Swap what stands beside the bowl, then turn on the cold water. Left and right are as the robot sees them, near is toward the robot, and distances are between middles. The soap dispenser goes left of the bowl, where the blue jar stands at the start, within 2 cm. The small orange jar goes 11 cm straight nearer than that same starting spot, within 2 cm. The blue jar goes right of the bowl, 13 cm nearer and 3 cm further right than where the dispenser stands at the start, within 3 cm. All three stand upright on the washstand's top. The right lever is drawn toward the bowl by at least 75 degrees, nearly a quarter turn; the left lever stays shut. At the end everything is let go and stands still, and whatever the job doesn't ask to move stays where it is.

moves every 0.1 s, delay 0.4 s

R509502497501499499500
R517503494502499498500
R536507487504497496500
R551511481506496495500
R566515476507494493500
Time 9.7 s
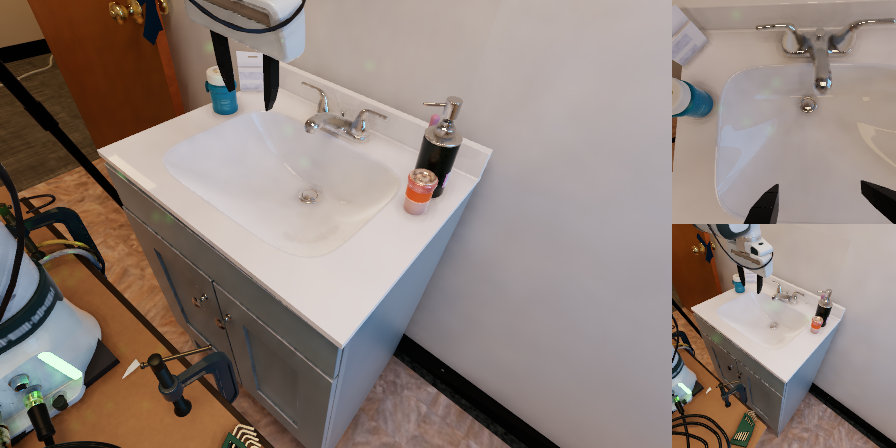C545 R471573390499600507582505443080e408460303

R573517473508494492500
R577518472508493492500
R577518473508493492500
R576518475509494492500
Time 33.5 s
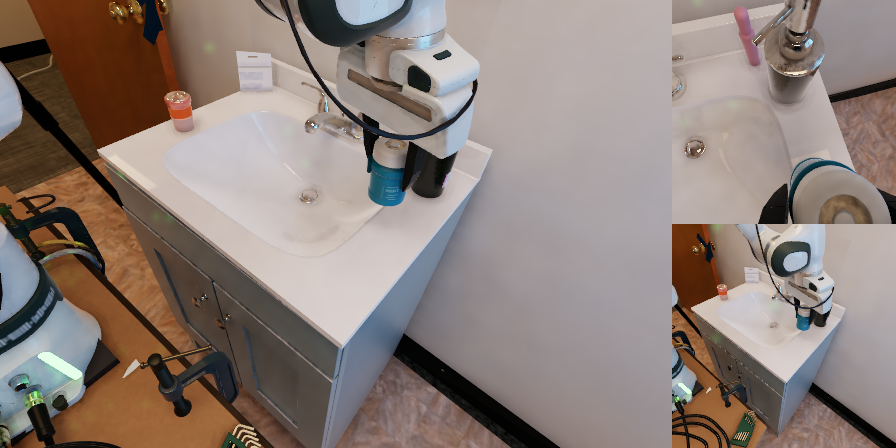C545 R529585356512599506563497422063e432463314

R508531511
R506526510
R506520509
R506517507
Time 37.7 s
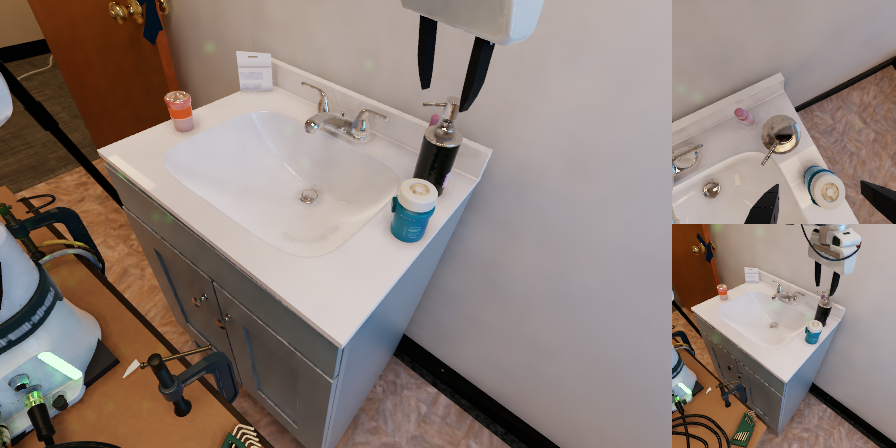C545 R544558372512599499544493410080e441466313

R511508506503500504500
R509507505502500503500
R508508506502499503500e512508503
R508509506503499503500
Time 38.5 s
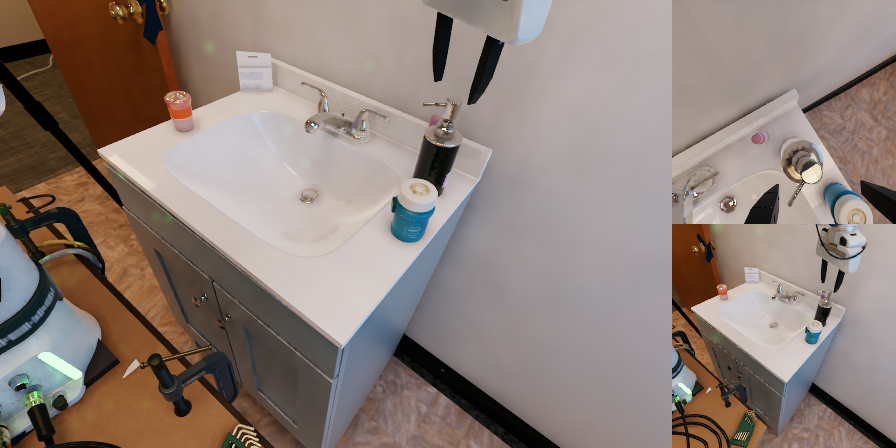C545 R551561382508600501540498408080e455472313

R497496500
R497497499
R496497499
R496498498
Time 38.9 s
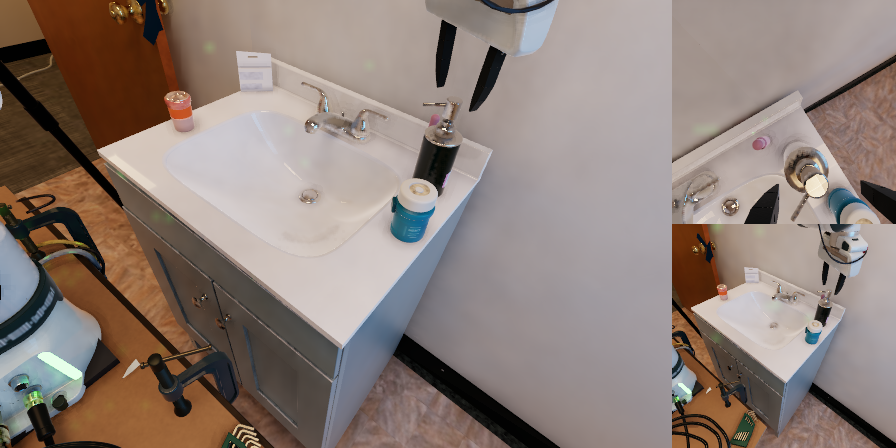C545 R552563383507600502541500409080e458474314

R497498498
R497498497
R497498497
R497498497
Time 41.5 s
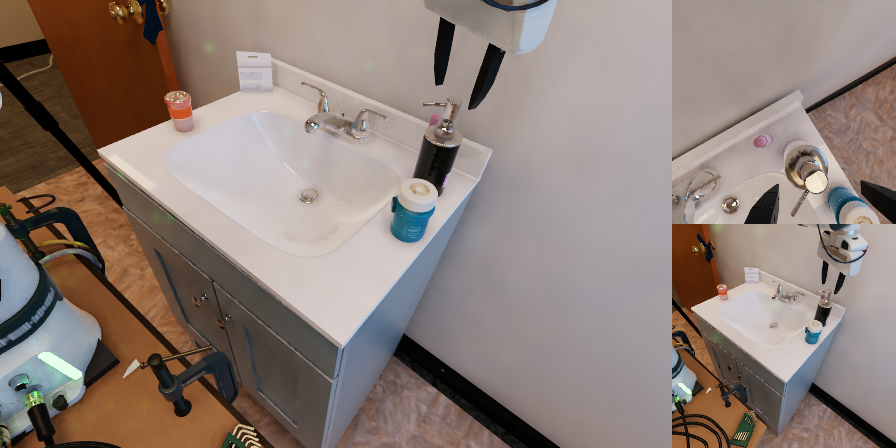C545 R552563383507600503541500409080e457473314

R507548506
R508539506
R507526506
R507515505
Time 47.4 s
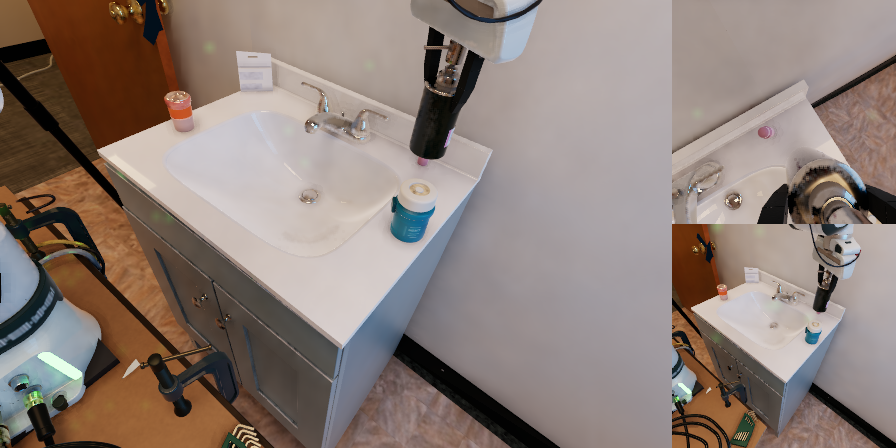C545 R546565384506600504541501409065e453471314

R423496542498496498490
R423497542499497498490
R424499541499497498490
R426501542499497498490
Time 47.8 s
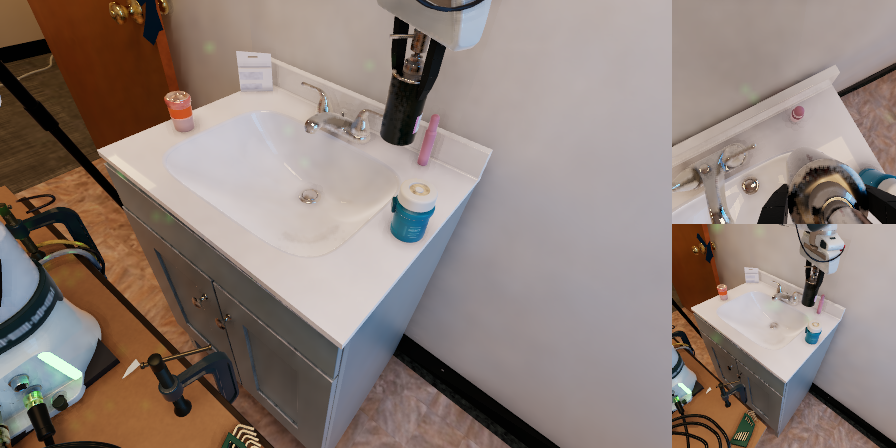C545 R532565393504600505547502412065e447469316

R427503542499496498490
R427504544500496499490
R428506545500496499490
R428506546501497499490
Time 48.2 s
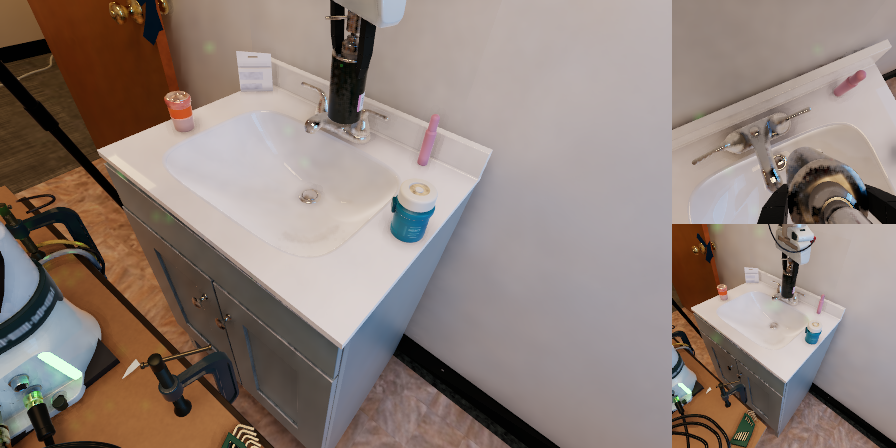C545 R508564407505600504552501415065e436465320

R429508547501497499490
R430510548501496499490
R433512549500495499490
R435515552501495499490
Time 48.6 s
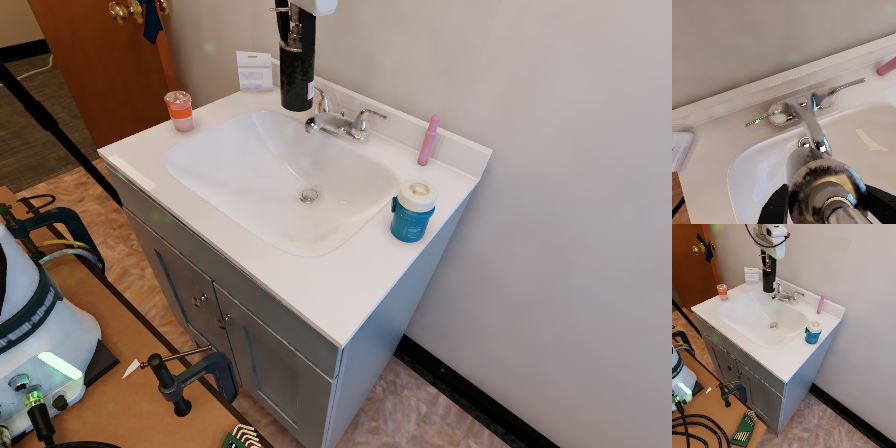C545 R485567419505600504557500418065e430464323

R444520550501496501490e534517528
R452523549502496502490e537520531
R470529540501497502490
R482534533
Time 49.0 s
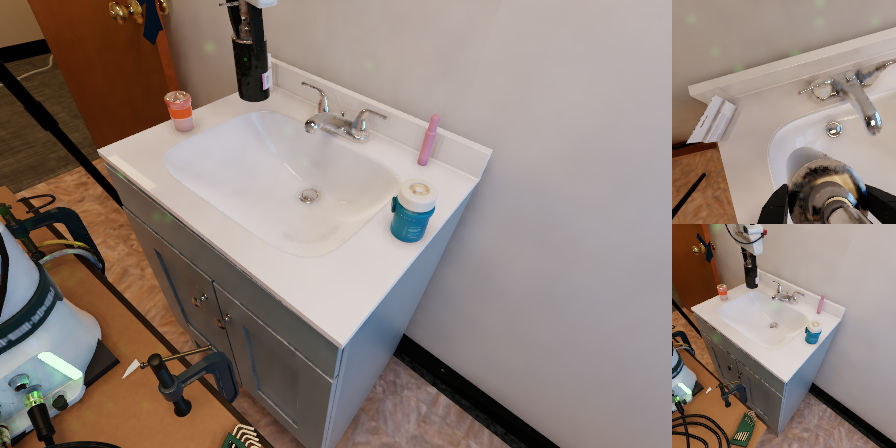C545 R459570431507600503562498421065e428465326

R494533526
R500529522
R502522519
R502517518
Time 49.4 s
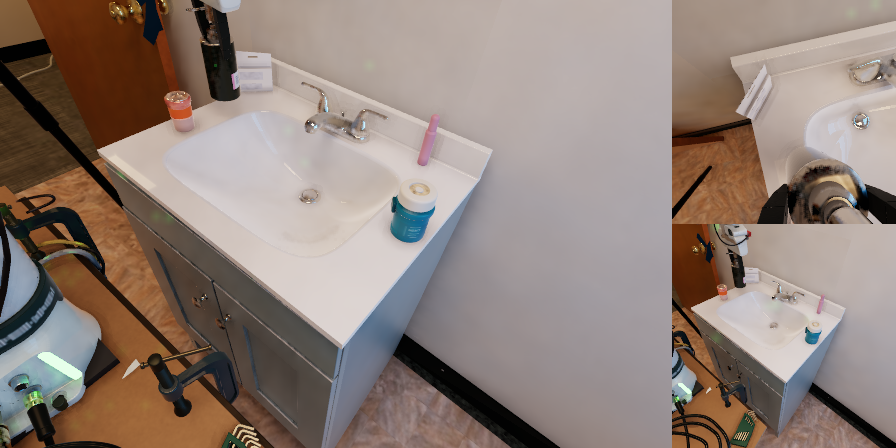C545 R445577439507600504565498424065e432468331

R501510517
R500506517
R500503517
R500502517
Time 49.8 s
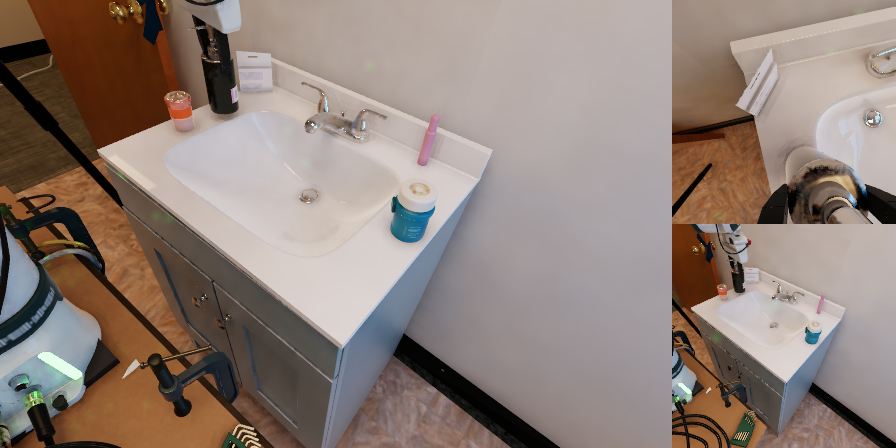C545 R445584440505600503565499424065e437470335

R500502516
R500503516
R500504514
R499505509
R499504504
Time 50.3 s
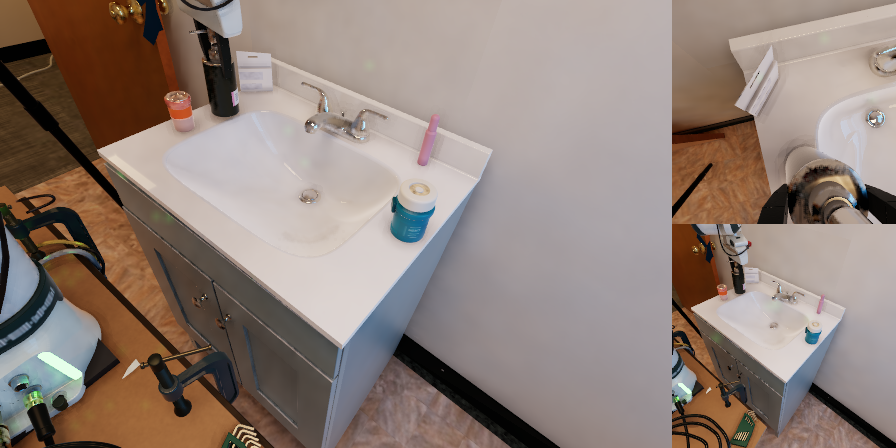C545 R445585441505600503565499424065e438471336

R500502500
R500499498
R500497497
R499497497
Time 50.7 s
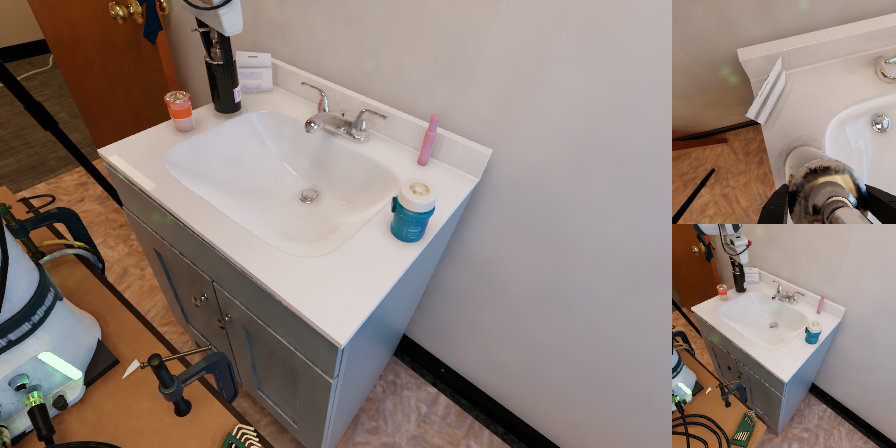C545 R445586445506600505565500424065e440473338

R499497497
R500498497
R501498497
R502498497
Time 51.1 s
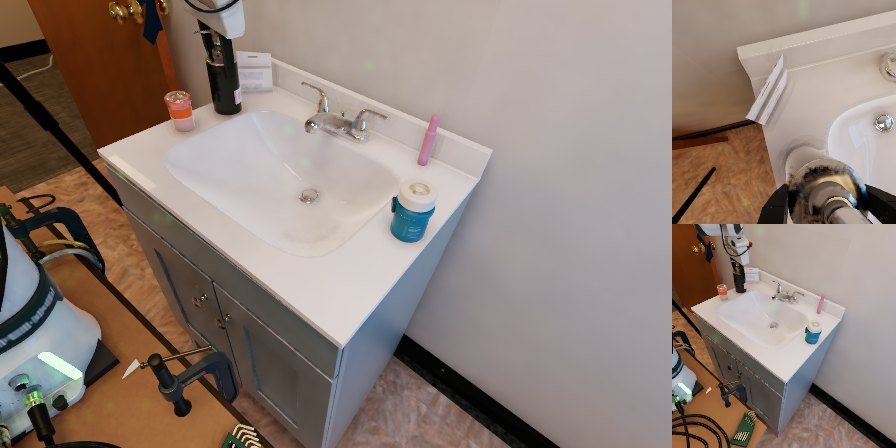C545 R445586445505600504565500424065e442474339

R502498497
R502498497
R502498497500500500517
R502498497500500500517
R501498497500500500514
R499500497
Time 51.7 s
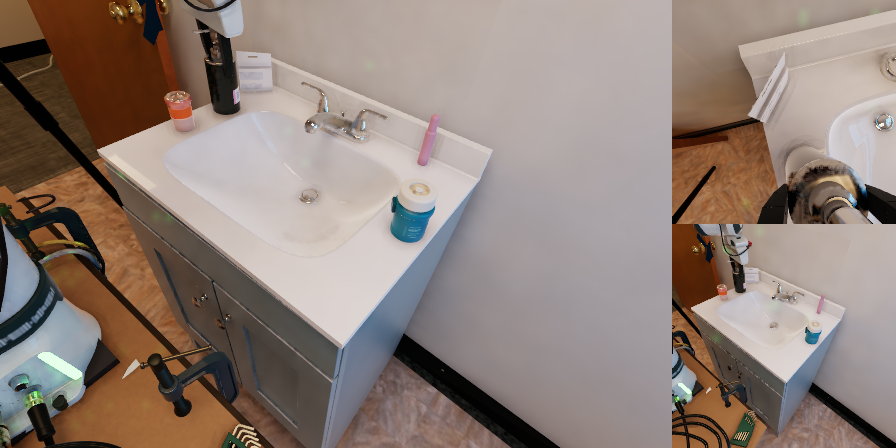C545 R445586445505600504565500424065e442474339

R496492495
R494484494
R491464492
R488446489
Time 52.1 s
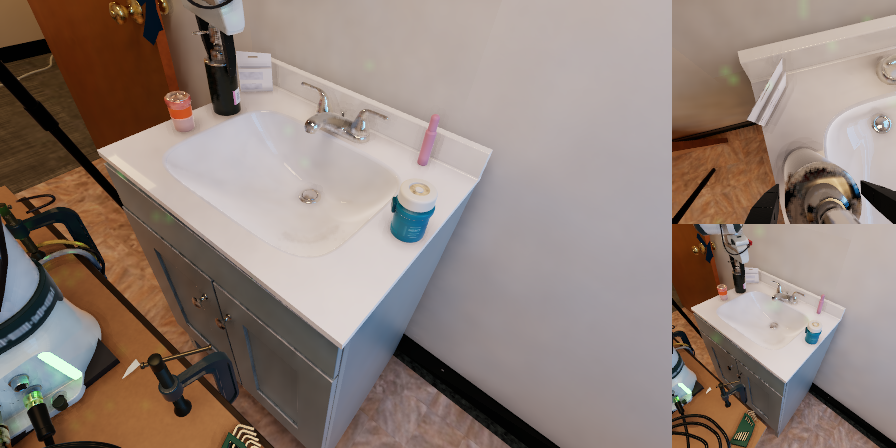C545 R446585445506600505564500424080e441473338

R490439488
R493439488501499500500
R507454487502498499500
R520468487503497499500
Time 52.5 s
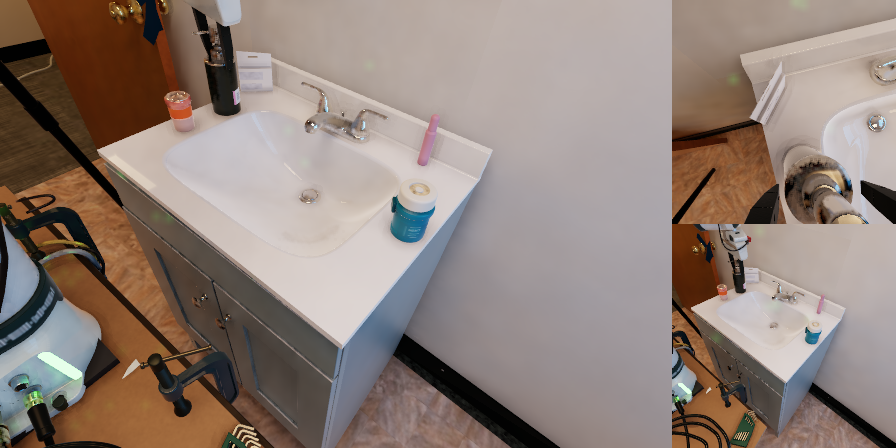C545 R444580444506600504564499423080e438471336

R543486483504496498500
R561499480505495498500
R575508479507494497460
R581512480509494496460
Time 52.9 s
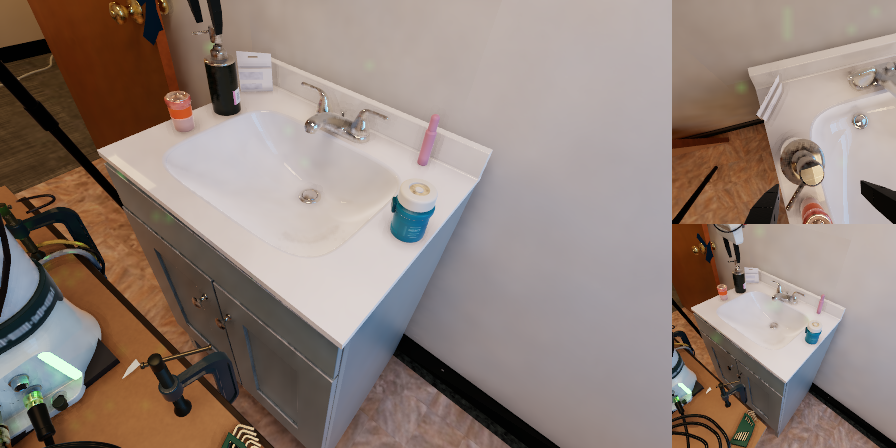C545 R444563441508600505564498423080e427465329

R583515481510494495460
R582517483510493495460
R581521485510493494467
R581525487509492493485
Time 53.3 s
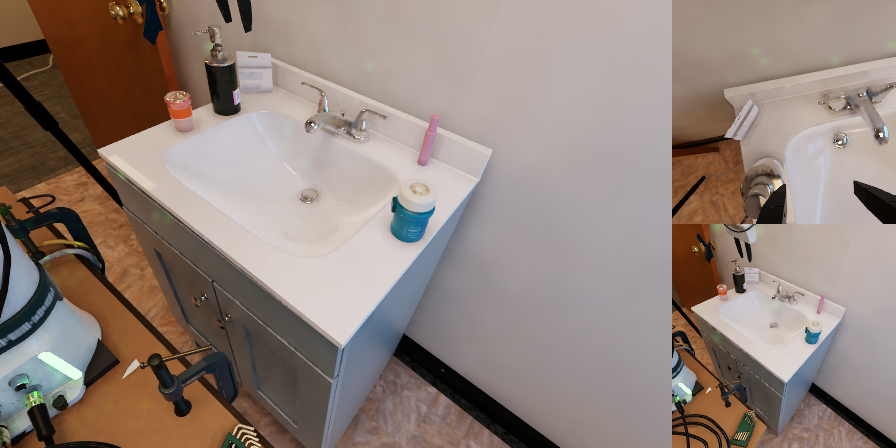C545 R462561435513599508567497426056e423464325

R581531491509492494500
R580536495510491495500
R581540498510491497500
R581543499510491498500
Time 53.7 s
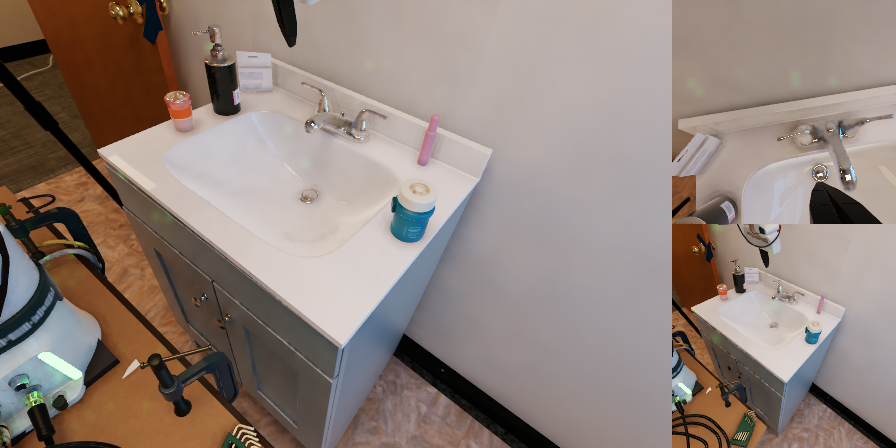C545 R491566427521596518571497429000e428464323

R574542502509492498500e566530506
R567540506509493499500e561532508
R551541509507494499500
R536542512505494499500
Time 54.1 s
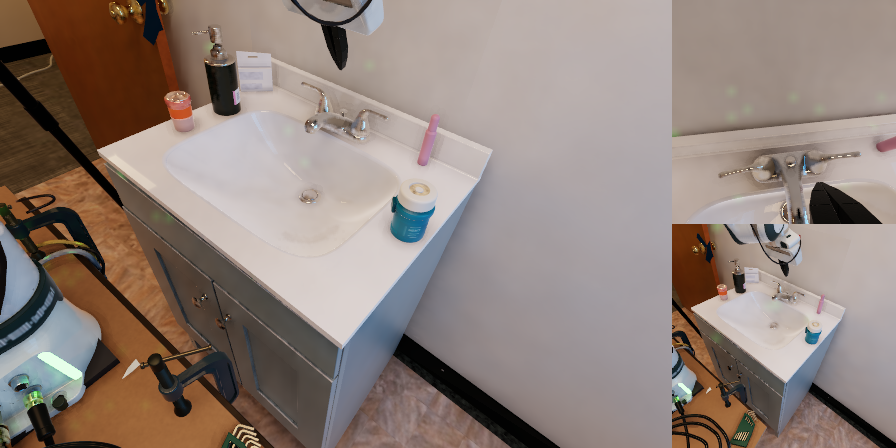C545 R515573421528592526575496434000e440467322

R521543513504495500500
R513543513503496500500
R508540512502497501500
R506537512
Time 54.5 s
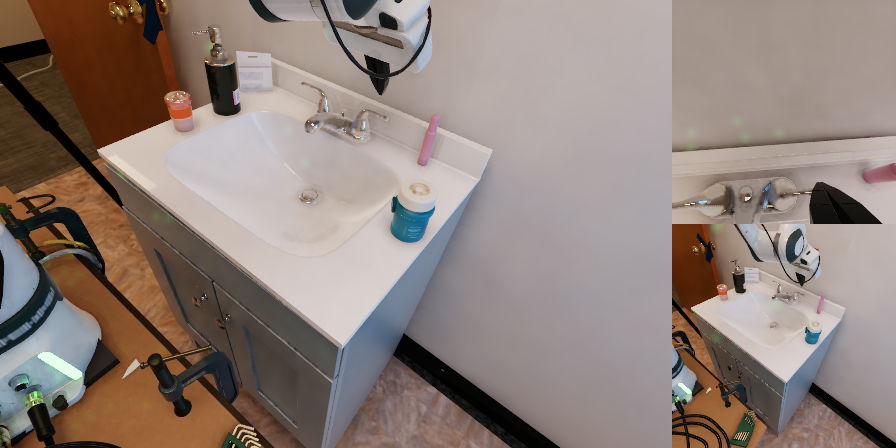C545 R531582419529590533577499436000e452473322

R505529511
R505522510
R505518509
R504516508
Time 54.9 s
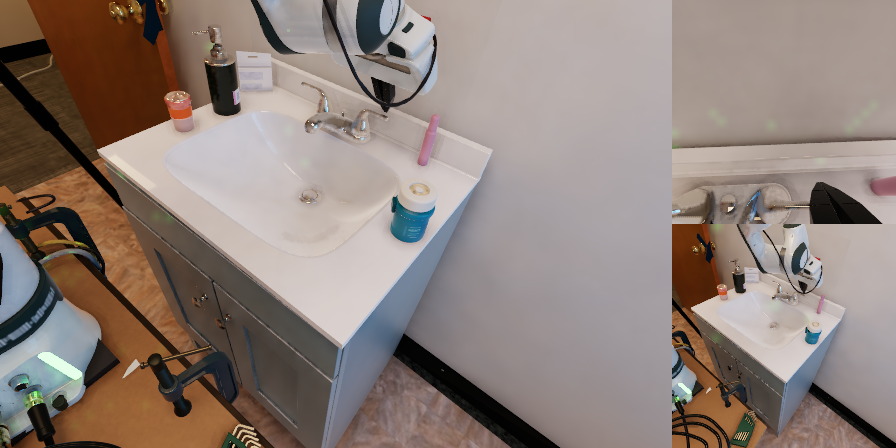C545 R533590419528590535579499439000e458477324

R504516508
R504516508
R504515508
R503511506
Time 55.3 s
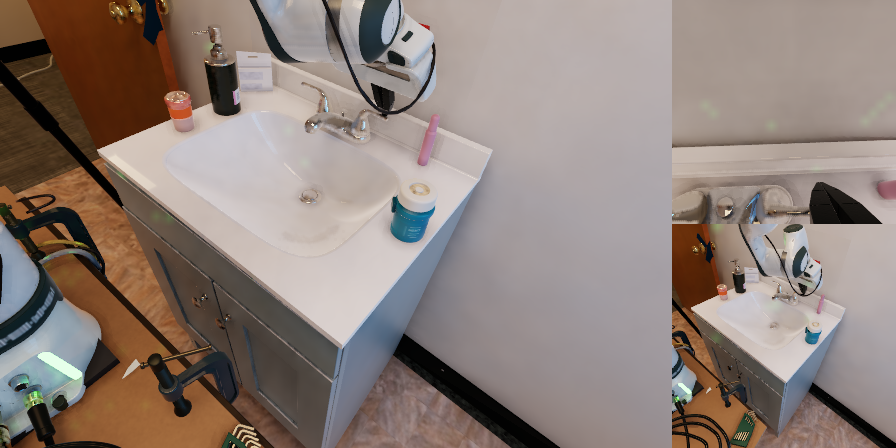C545 R534592420528590535579499439000e460478325

R502506504
R501501501
R500497499
R499495498
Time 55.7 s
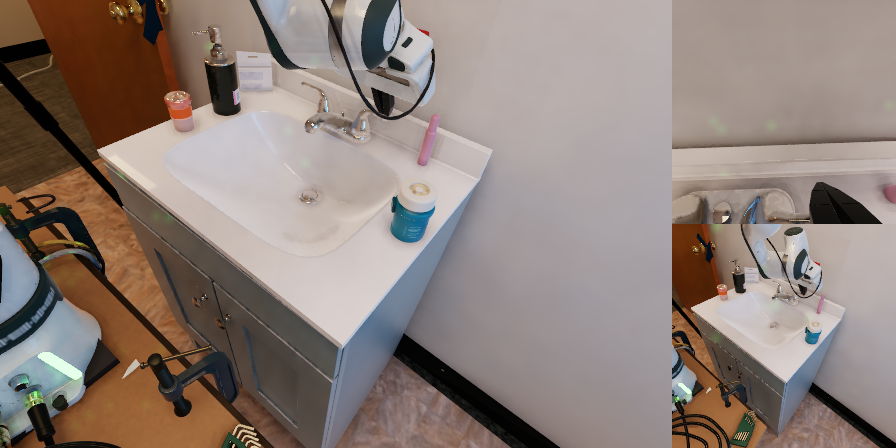C545 R534595421527589535579500439000e461480326

R499496498
R498496498
R498497498
R498497497
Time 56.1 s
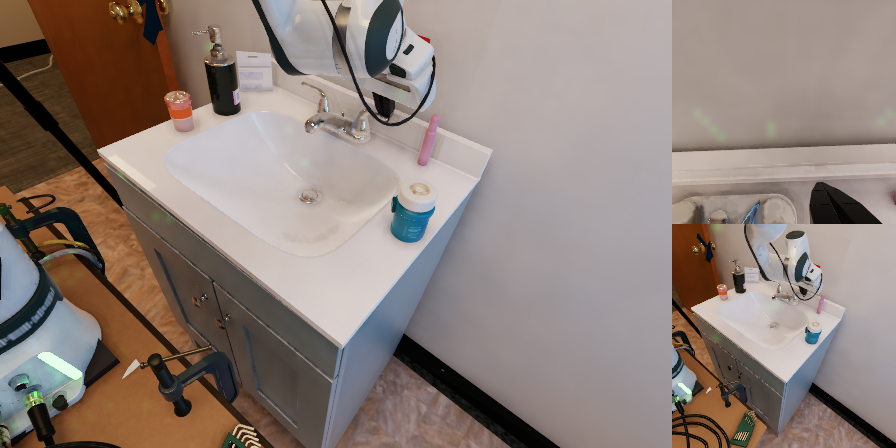C545 R535597423527589536579501439000e463482327

R498497497
R498497497
R498497497
R498498497
R497500497
R497501497
R497501497
R499501498
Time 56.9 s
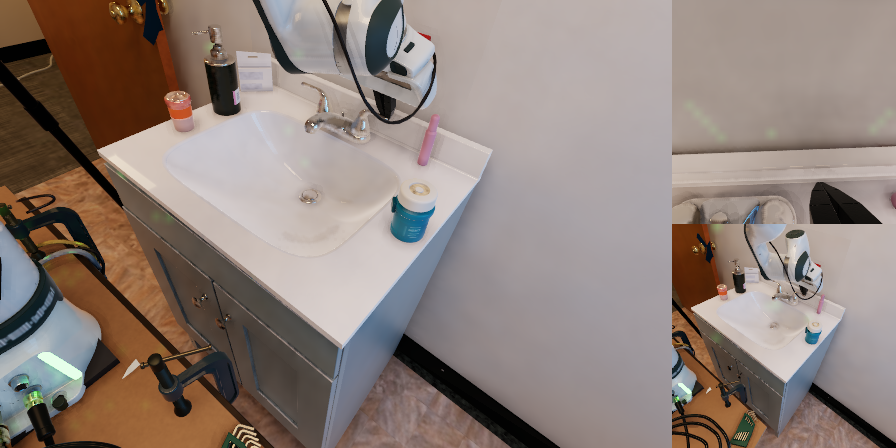C545 R535596423527589537579501439000e463481327

hold
hold
hold
R497500494
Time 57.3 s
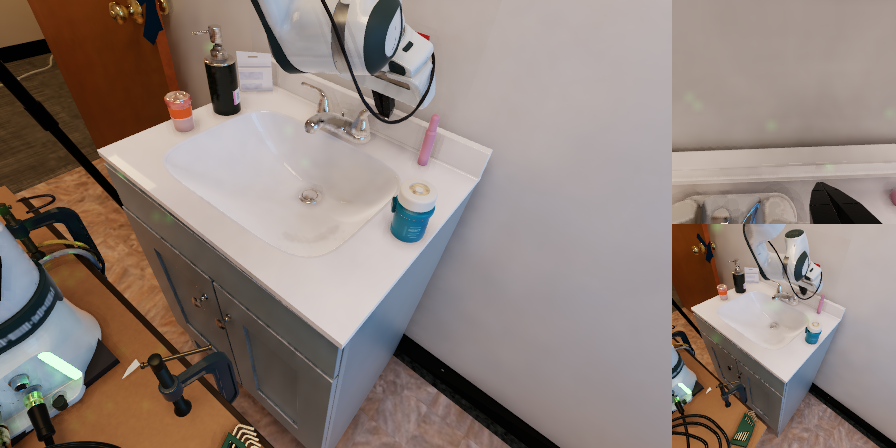C545 R535596422527589536579501439000e462481327

R494500488
R489500482
R485500479
R480500479
R477501480
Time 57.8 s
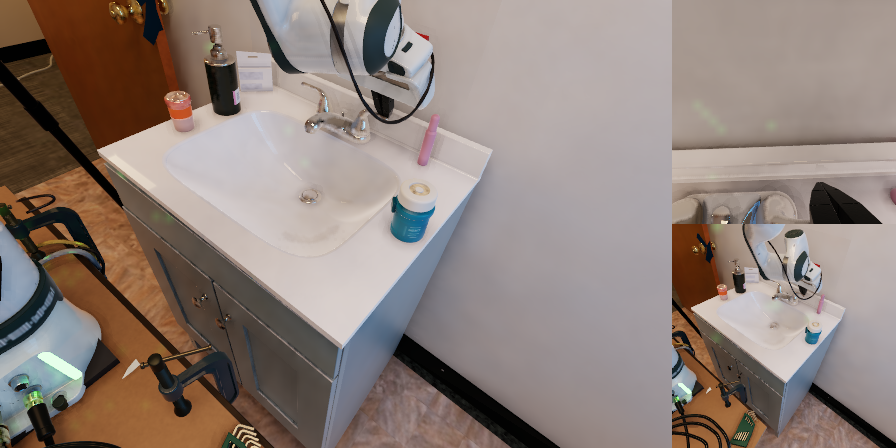C545 R534596422527589536579500439000e462480326

R473501484
R471501487
R473501492
R475500496
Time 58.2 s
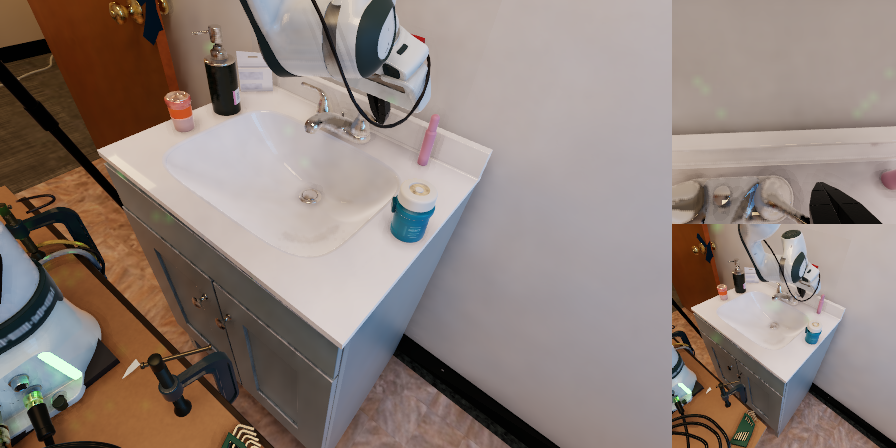C545 R531596416527589536579500439000e459477325

R482499499
R489498502
R495498503
R498498504
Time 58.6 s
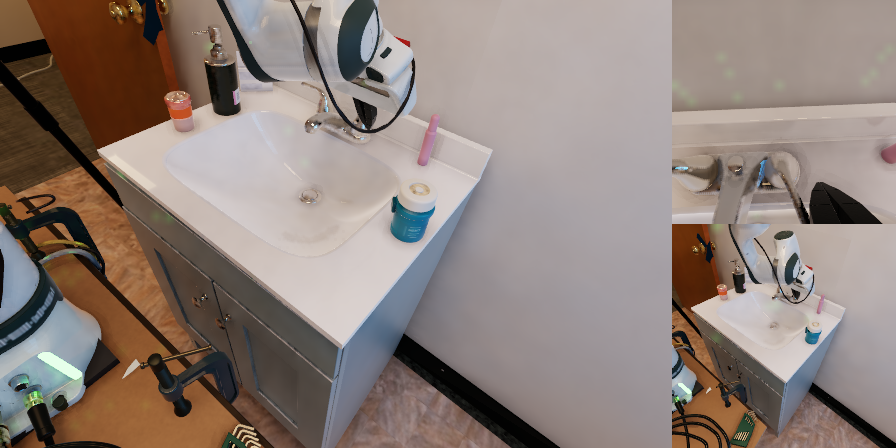C545 R524596413527590535579500439000e455475324

R499498505
R500498505
R500498505
R500499504
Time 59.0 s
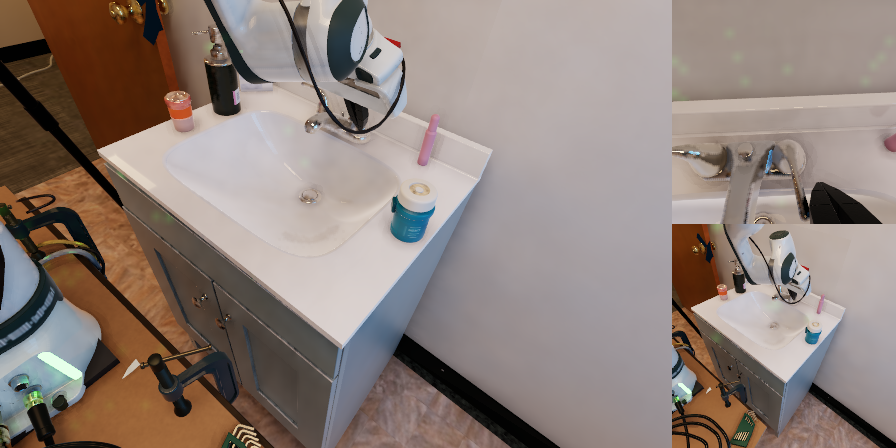C545 R521596412527590534579500439000e453473324

R500500502
hold
hold
hold
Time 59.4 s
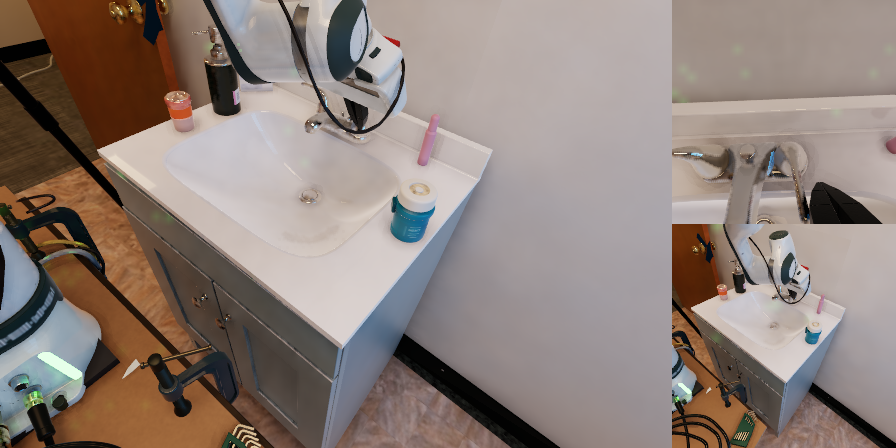C545 R521596413527589536579500439000e453473324

R503492495
R506483490
R500466482497500502500
R492453475494500504500
R478448466491499505540
R467447460490499506540
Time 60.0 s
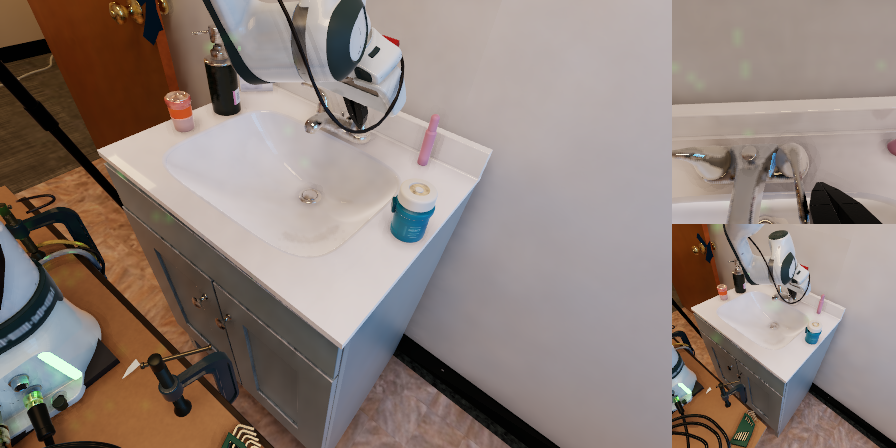C545 R521595413528589536579501439000e451472323

R464457459490499505540
R465466462490499503540
R476479473493499501536
R485490484496498501520
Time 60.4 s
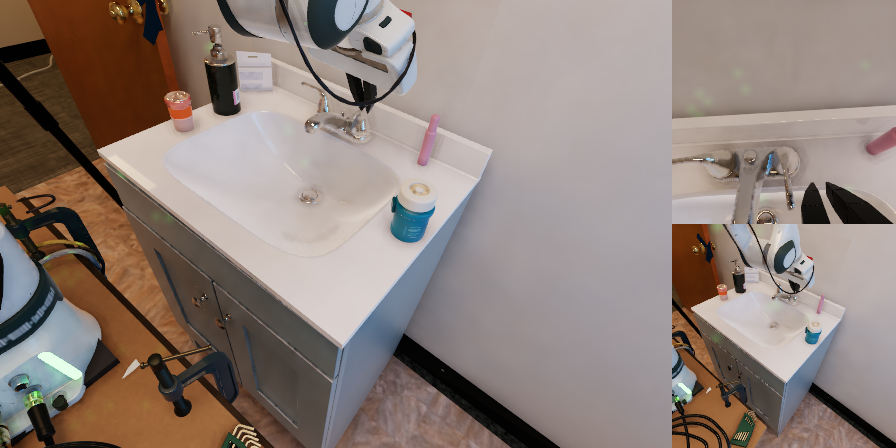C545 R521583409524591534578503438021e443468319

R491497493498498502506
R494502499500497503500
R495502502501497504500
R496501503501497503500
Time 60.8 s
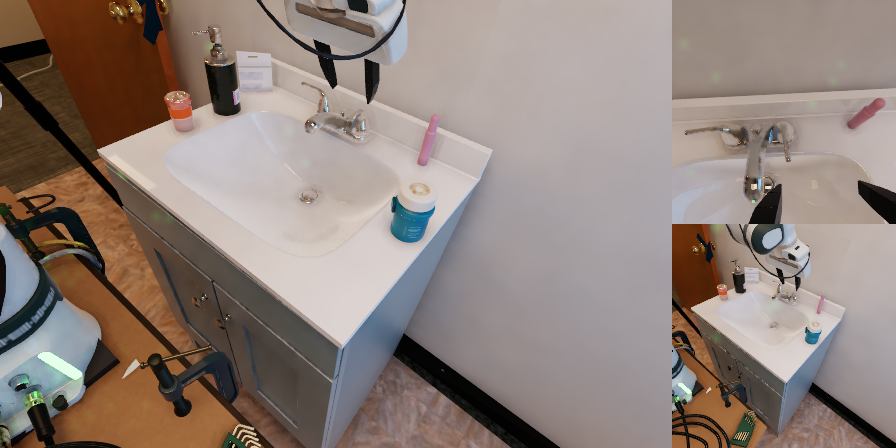C545 R513572400522594526578499437077e422462320

R497500503501498503500
R498500503
R500499503
R501498502
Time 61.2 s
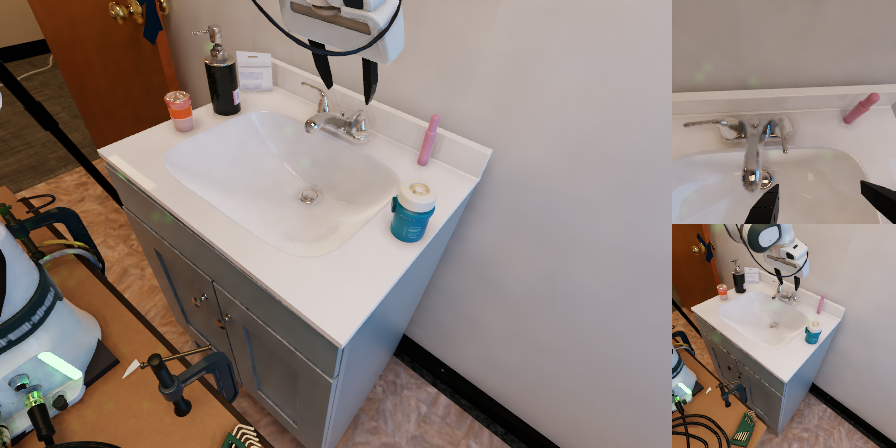C545 R512572398522594525578498438080e419462320

R502498502
R502498501
R501499501
hold
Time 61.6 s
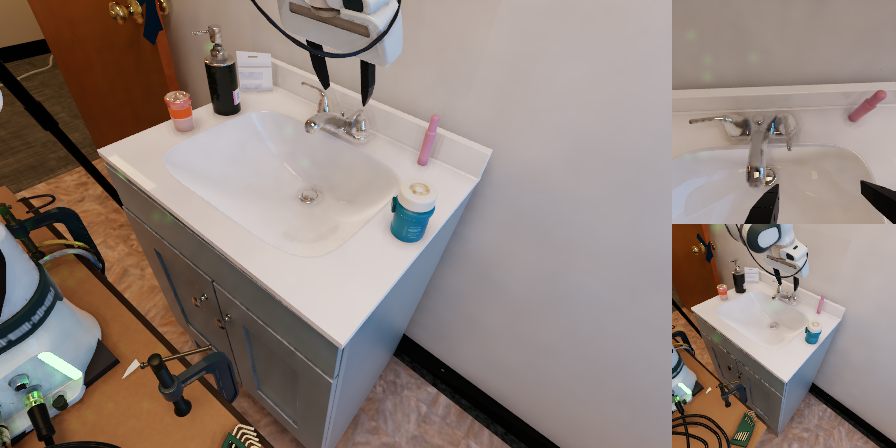C545 R511573398520595525579500439080e419462320

hold
hold
hold
hold
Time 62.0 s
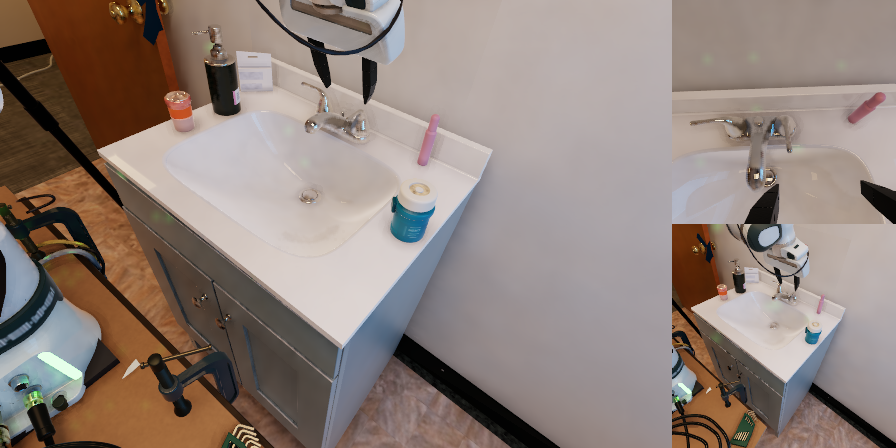C545 R511572398520595526579500439080e419462320

hold
hold
hold
hold
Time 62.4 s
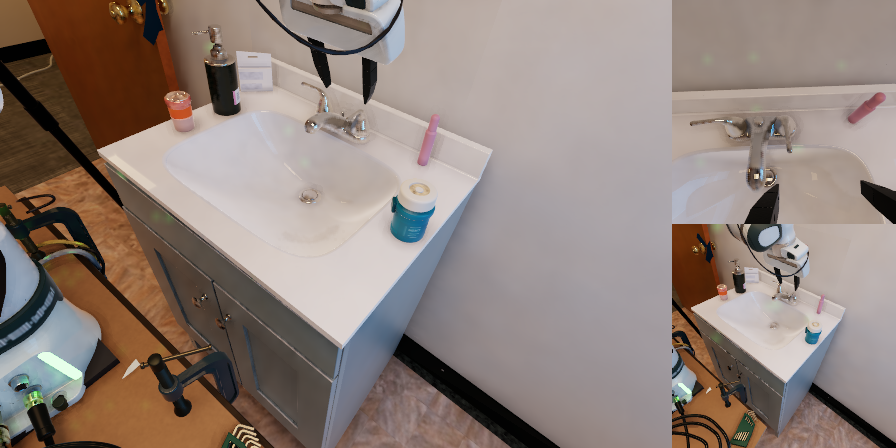C545 R511572398520595526579500439080e419462320

hold
hold
hold
hold
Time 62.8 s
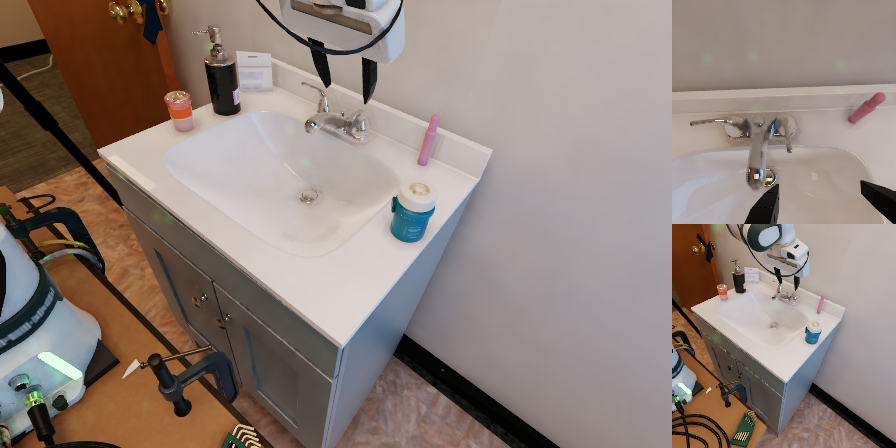C545 R511572398520595526579500439080e419462320

done
